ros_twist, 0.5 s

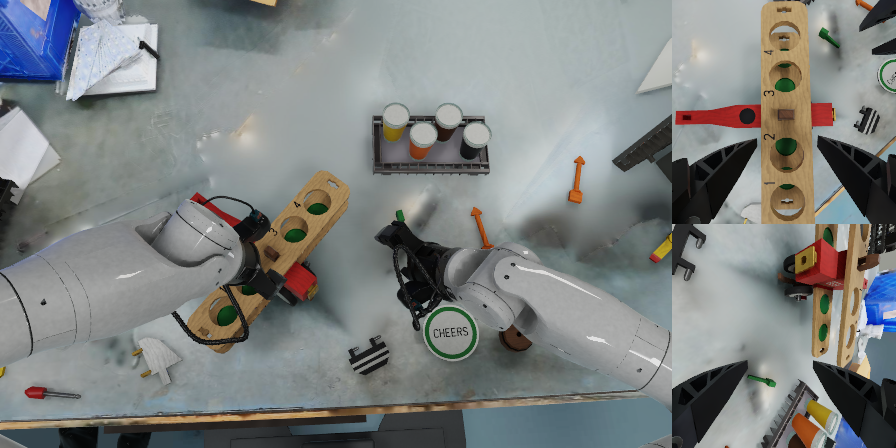R 393 -114 119, 42 45 -78, 56 55 62, 82. L 367 124 169, 20 -16 -97, -65 -76 0, 84. Camera 120 6 1026, 34 -2 -94, -5 -100 0

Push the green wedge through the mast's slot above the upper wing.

right_twist: {linear: {x: 0.037, y: 0.039, z: -0.069}, angular: {x: -0.62, y: -0.29, z: 0.67}}
right_gripper: {position: 0.082}
left_twist: {linear: {x: 0.000, y: 0.000, z: 0.000}, angular: {x: 0.00, y: 0.00, z: 0.00}}
left_gripper: {position: 0.086}
